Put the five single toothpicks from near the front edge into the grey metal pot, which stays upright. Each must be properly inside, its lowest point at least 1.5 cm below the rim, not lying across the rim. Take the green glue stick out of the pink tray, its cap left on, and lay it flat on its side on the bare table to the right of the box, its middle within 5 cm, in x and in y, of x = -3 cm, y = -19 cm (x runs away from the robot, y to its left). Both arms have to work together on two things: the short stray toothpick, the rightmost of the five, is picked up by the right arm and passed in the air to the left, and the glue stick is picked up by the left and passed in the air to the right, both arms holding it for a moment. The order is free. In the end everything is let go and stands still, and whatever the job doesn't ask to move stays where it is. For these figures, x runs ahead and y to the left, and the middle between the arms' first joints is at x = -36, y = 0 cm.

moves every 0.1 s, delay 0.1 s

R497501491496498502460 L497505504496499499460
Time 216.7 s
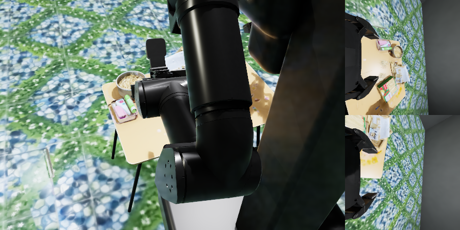C545 R576661529461560570587500549105e637623416 L486661440481559579598503522105e517600321

R495503481493496504460 L493509507491497498460
R492504467488494506460 L487512517485495497460e476538536
R490506456483492508460e516495496 L483518523479493496460e472552561
R488505453482491509471e517495497 L478518530477493497463
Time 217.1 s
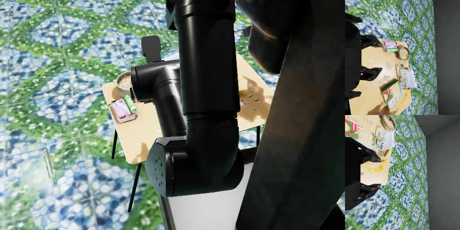C545 R571663515448566554581519555053e638623415 L481670443479578560596504528054e512610335

R492506453482491508483 L477520533475492496474
R490506451481491509495 L475520533475491495489
R495503472489495505500 L483511522486495497500
R494503472489496505500e511496500 L477520516478492496500e443496564
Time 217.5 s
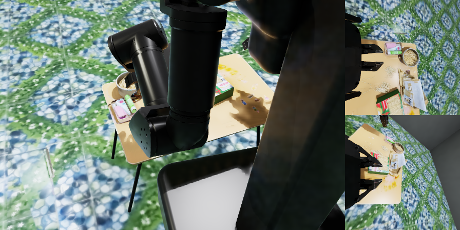C545 R567665498436570531571540558037e642621414 L477677452479591535594508534029e500624366

R488504458484493509500e513495501 L471525521471490495500e442489583
R491510450481490508500 L469529526467489493500e450482599
R491509453482491508500 L470534523471490494500e458476588
R491507458484492508500 L475536519478492496500e465472571
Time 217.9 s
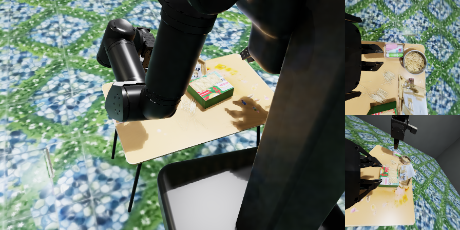C545 R561666480424565506558562553037e646620414 L469687460483598504590514540029e486621386

R493506468488494505500e513495505 L484529510488496499500e476479540
R496505477491496503500e515494508 L492521503495500500500
R500504489496498501500 L497511500
R501503497 L497502500
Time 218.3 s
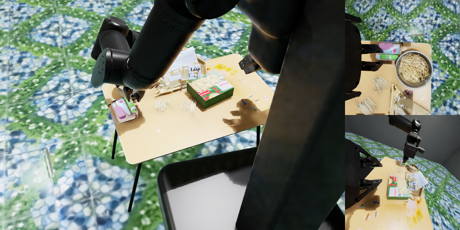C545 R559668470420560493550572548037e649619415 L465696463485599493589517541029e478615400

hold
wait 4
L499503501
L498506502500501501500
L498504501
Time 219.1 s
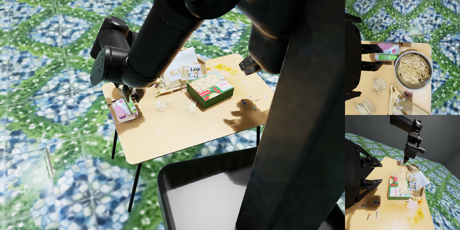C545 R559668470421560493551572548037e649619415 L464698463484598493589517541029e477614401

L499504500e490494499
L499506500e488493499
L498505498
L501505498
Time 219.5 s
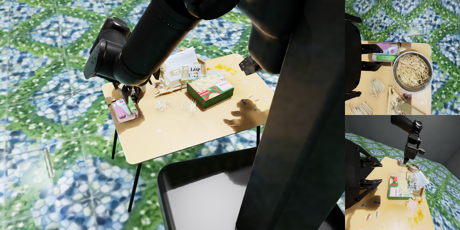C545 R559668470421560493551572548037e649619415 L464699463484598493589518541029e475612401

L499506499
L499504499
L499504500
L499506500e494496501
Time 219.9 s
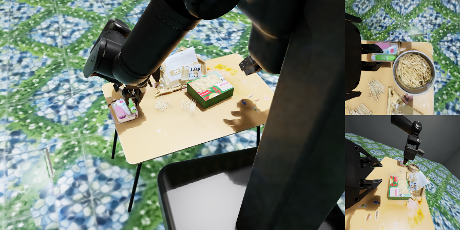C545 R559668470421560493551572548037e649619415 L463701463484598493590518541029e474612401

L500504499e494496500
L499503498
L500504500
L499504500
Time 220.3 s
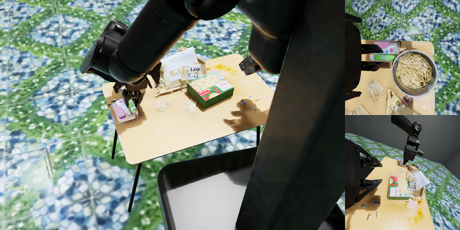C545 R559668470421560493551572548037e649619415 L463703463484598493590518541029e473611402

L500503500
hold
L501501500
L501502500
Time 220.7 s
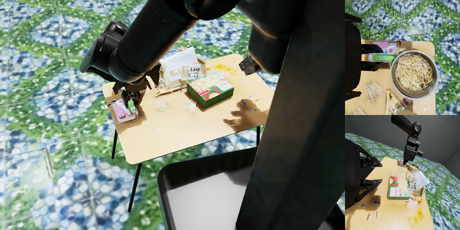C545 R559668470421560493551572548037e649619415 L463704463484598493590518541029e473611402

L501502500
L500500500
hold
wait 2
L500500500500500500472
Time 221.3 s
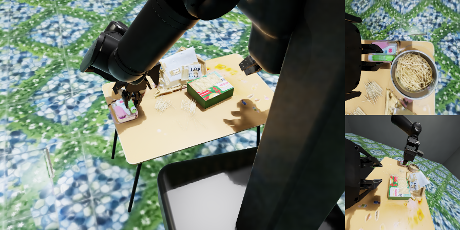C545 R559668470421560493551572548037e649619415 L463704463484598493590518541029e473610402

L500500500500500500472
L500501500500500500483
L500501500500500500483
L500497499500500500483
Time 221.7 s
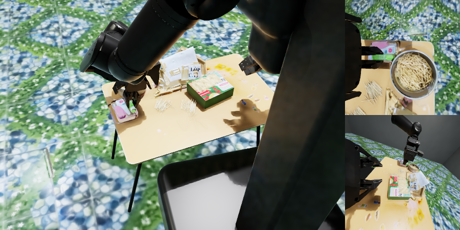C545 R559668470421560493551572548037e649619415 L463704463484598493590518541018e473611402

L500493499
L502484499
L503478498
L505478496
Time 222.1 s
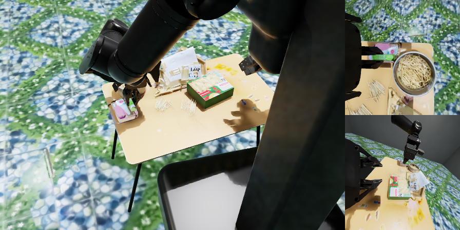C545 R559668470421560493551572548037e649619415 L463698462483598492590518541018e472611400

L506480494e492500485
L504489496e492498490
L500497499
hold
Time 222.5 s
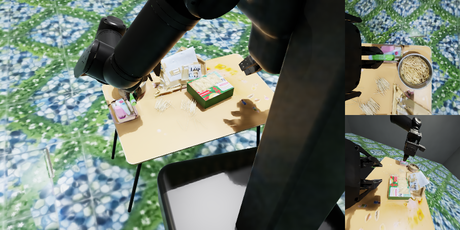C545 R559668470421560493551572548037e649619415 L464693461484598493590518541018e470611396

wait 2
L506493496
L512485493
L527481492505501493490
Re509496506 L539480492509503486490e488498466
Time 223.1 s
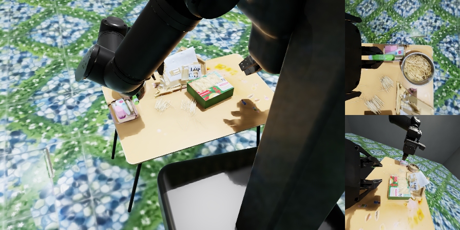C545 R559668470421560493551572548037e650618415 L471688459488599495591513541018e470612390

Re510495507 L548487493513504481490e487496463
L554494496516506478490
L557497495516506476490
L554495496516505476490
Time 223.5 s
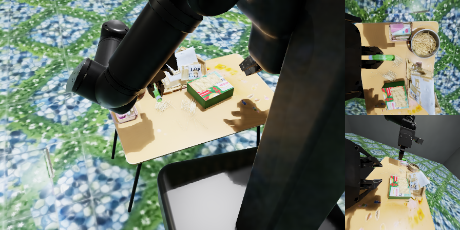C545 R560668470421561493551572548037e651618417 L490685457516598514592480534018e468612378

R491501499498499502500 L554495496516505477490
R483503498496499503500e498501513 L554495496516505476490
R471506495494498505500e489505517 L555495496515505476490
R464509493492497507500 L554496496515505477490
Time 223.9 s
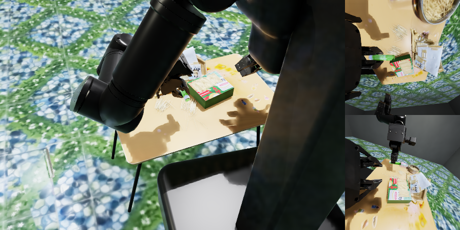C545 R553669468418557489547576545037e648619420 L516682457555576535576437515018e472614366

R462509493493497506500 L549497495513504479490
R466509494495498505500 L543498494511504482490
R473508495497499503500 L530500496508503488490
R478510496498499501500 L521501497504502492490
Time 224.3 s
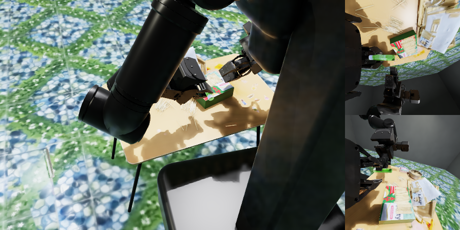C545 R540673465415549482540583540037e641622424 L533680455574552543558418499018e476615362

R480510497e491502510 L510500499502501496490
R480510496e493501509 L503501500
R484510495
R486508497
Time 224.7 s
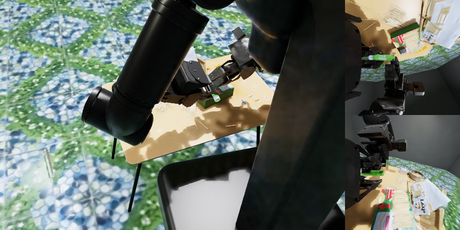C545 R532677464415549481539583539037e637623427 L536681455576549543555417497018e477616362

R492504499500500500463
R497501500500500500463
R500501501500501500476
R500500500499501501483
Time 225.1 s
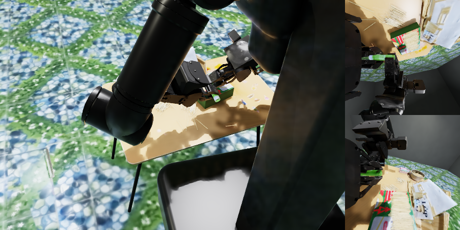C545 R530678464415549481539583539018e635623427 L536680455576549543555416497018e477616362

R500500500499500501483
R500500500500500500483
hold
hold
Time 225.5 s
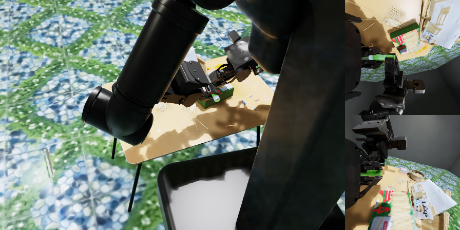C545 R530678464415549481539583539018e635623427 L536681455576549543555417497018e477616362

hold
hold
L500499499500500500523
L499499499500500500523
L492495495500500500519
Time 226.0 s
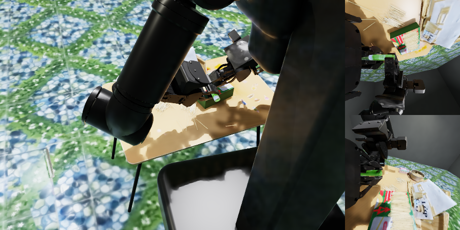C545 R530678463415548481538584539018e635623427 L536680455576548543555416497035e476615361

L484492490499500500505
R508502506500501495490e507497507 L478493487497500506473
R515503511501502490490e508497509 L477495486495501511472
R527503522504502482490 L482501487493502516481
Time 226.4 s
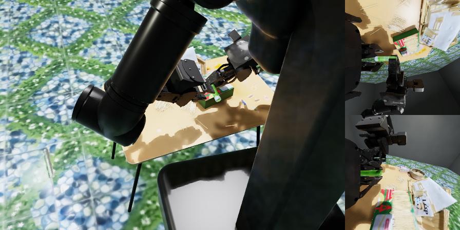C545 R533679465418555482545580538018e636623429 L529678451573556540561421500017e473613359

R534503530504503477490 L486508490491502520495
R538500538505504474490 L490509491490502521500
R540500539505504473490e488499520 L490509494490503521500
R540499540505505473490e489497525 L491509494490503521500
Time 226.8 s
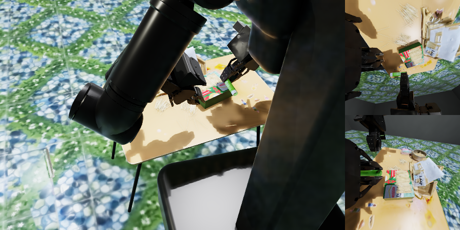C545 R549682476445583489574554540018e633622434 L523683446551581528583445508013e473613361

R544504540505504471490 L491510493490503521500e513512518
R542504537505504472490 L492511492489503521500
R538503536504504473490 L491511492489502521500
R531516529503503479490e504488531 L492511492490502519500
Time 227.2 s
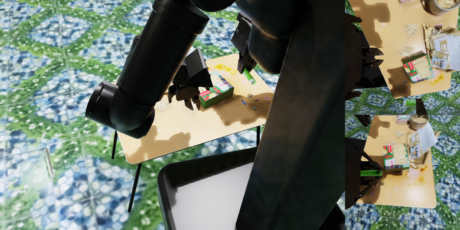C545 R567684490481598497590519538018e629621442 L519686443526596514595472512013e477617368

R523528524502502484490e508486530 L492511491490503519500e502503521
R522539516502500489490 L495508494492502514500e496499518
R511543509501499496490 L496506496495502510500
R507536505 L496504497497501505500
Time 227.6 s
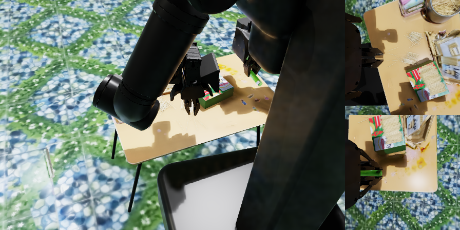C545 R575699498498600500593502536018e630617451 L516690440501600501599499511013e479619375

R506527504 L500501499
R503517504e500495510 Le489494503
R503511503e501495509 Le486493503
R502506502500500499516 L497500499
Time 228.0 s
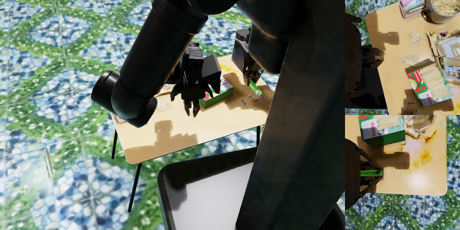C545 R577707498499600500593501536018e629616454 L516690440500600500599500511013e478618377

R501503502500500499516
R501501502500500499514
R500500502500500500505 Le493496501
Le493496501
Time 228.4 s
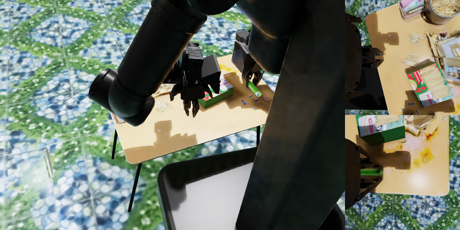C545 R577708499500600499593500536033e629615455 L516691440500600500599500511013e476617377

hold
hold
hold
hold
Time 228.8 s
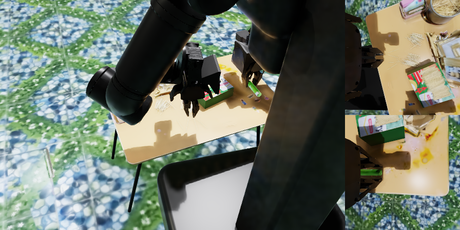C545 R577708499500600499593500536033e629615455 L515690440500600500599500510013e475617378

hold
hold
R500490500 L497506502500496500500
R500480500 L494511505500492500500
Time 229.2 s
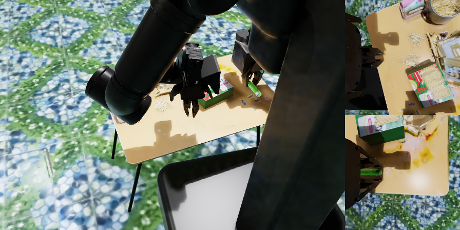C545 R577707499501600499593500536033e630615454 L515691441501600500599499512013e476617378

R499468493501500502481 L489519506500488500500
R503461485501501503481 L487523508500485500500
R505470464500500508486 L485525507499484501500
R507481448501500511500e547503455 L486524507499485500500e502501502
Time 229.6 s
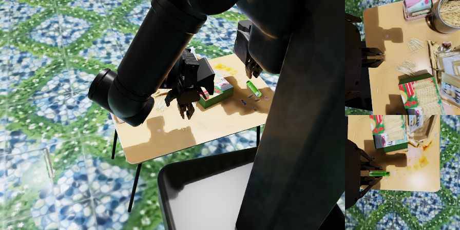C545 R576692493494600501593505537015e637617447 L510699445500600501595500532013e477618377

R510490443500500509500e546499453 L489518504499489500500e500500502
R509492447500499508500 L490513503499492501500
R506494462500500506500 L496507502500496500500
R506497474500500504500 L499502500
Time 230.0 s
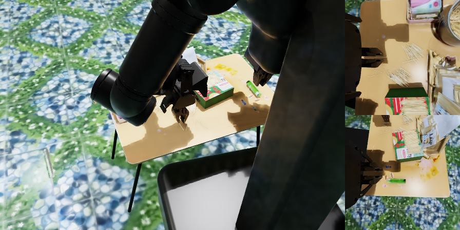C545 R578688474482598502592516537014e650617433 L507705446500600500590500543013e478618378

R504498488
R504500496
hold
hold
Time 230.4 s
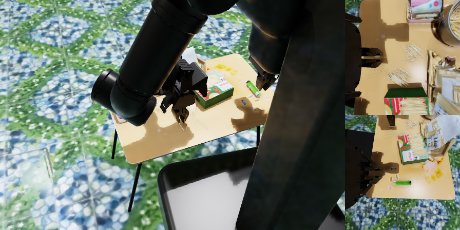C545 R579688470480598502591518537014e653616428 L507705446500600500590500543013e478618378

hold
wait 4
L500503500
L500506501
L500506500
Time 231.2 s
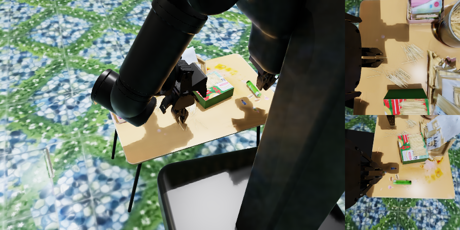C545 R579688471481598502591517537014e653616428 L506706446500600500590500543013e478618378

L501505501
L501505501
L502504501
L502502501
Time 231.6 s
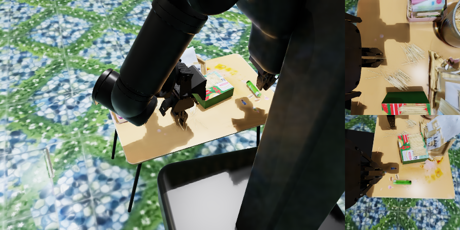C545 R579688471481598502591517537014e653616428 L506708446500600500590500543013e478618378

L502501502
L502501502
L502501502
L501501501
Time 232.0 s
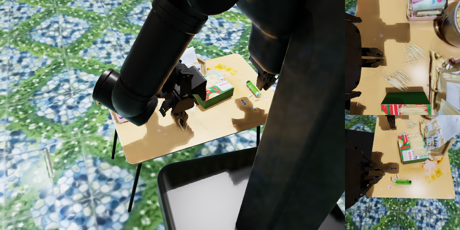C545 R579688471481598502591517537014e653616428 L506708446500600500590500543013e478618378

L501501501
L501501501
L501502501
L501502501
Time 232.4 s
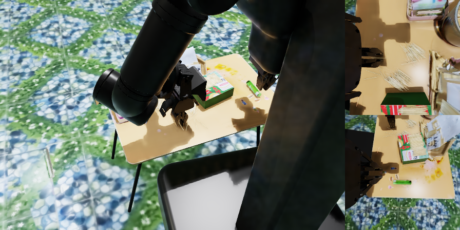C545 R579688471481598502591517537014e653616428 L507709446500600500590500543013e478618379

L500500500
L500500500
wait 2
L500500500500500500494
L500501500500500500494
hold
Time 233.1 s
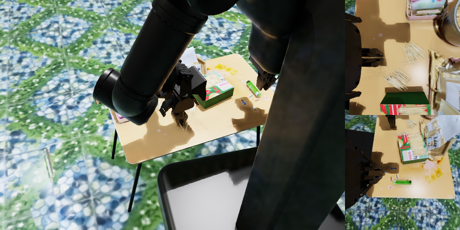C545 R579688471481598502591517537014e653616428 L506709446500600500590500543008e479618379

L501502500
L501502500500500500496
hold
L500501498
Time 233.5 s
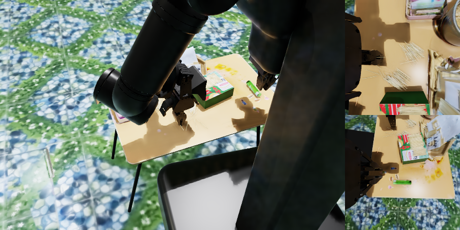C545 R579688471481598502591517537014e653616428 L507709447500600501590500543001e479619379

L500501498
L500502498
L500502498
L500501498
L500497498
L500493498
L498483501
L495476503
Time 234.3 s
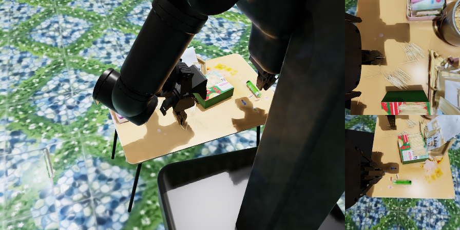C545 R579688471481598502591517537014e653616428 L507706446500600500590500543001e478618379

L491475508
L488477511
L488483512
L489488511
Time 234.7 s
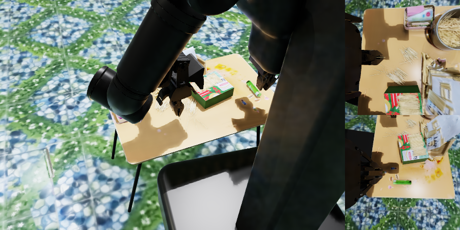C545 R579688471481598502591517537014e653616428 L503697450500600500590500543001e475617379

L494494505
L496498502
L498500499
hold
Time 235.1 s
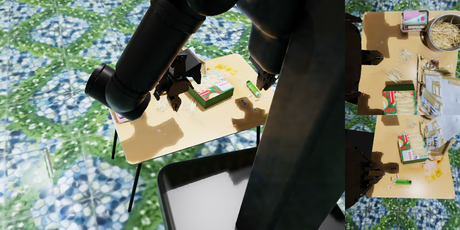C545 R579688471481598502591517537014e653616428 L501695451500600500590500543001e474616380

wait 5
L494498507501501500500
L487497514503502501500
L474495526505502503500
L467494533506503503500
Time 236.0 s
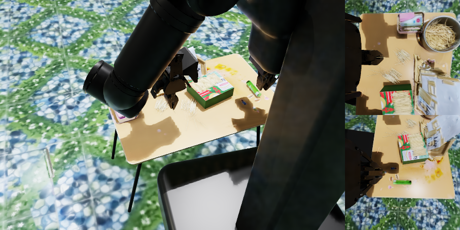C545 R579688471481598502591517537014e653616428 L497695456499600504591499540001e472614383

L463493538507503503500
L462493538508504504500
L462492537507504504500
L463492537507504504500
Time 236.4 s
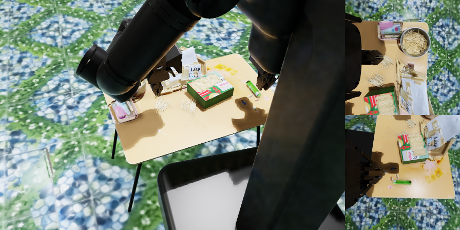C545 R579688471481598502591517537014e653616428 L482692471496599515594498535001e468610392

L463492538507503504500
L463493537507503503500
L465496534506503503500
L467500531505503504500
